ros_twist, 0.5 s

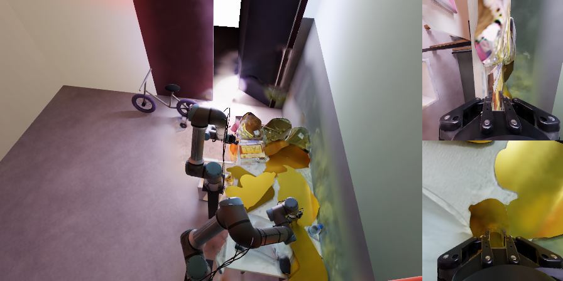R 590 88 38, 31 -2 -95, 80 54 25, 33. L 141 688 48, 92 -20 -34, 34 -6 94, 20. Camera 102 -463 1626, -9 58 -81, 99 16 0

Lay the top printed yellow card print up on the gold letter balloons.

right_twist: {linear: {x: 0.007, y: 0.000, z: 0.061}, angular: {x: 0.02, y: 0.50, z: 0.00}}
right_gripper: {position: 0.000}
left_twist: {linear: {x: 0.035, y: -0.006, z: -0.005}, angular: {x: 0.00, y: -0.02, z: 0.01}}
left_gripper: {position: 0.020}
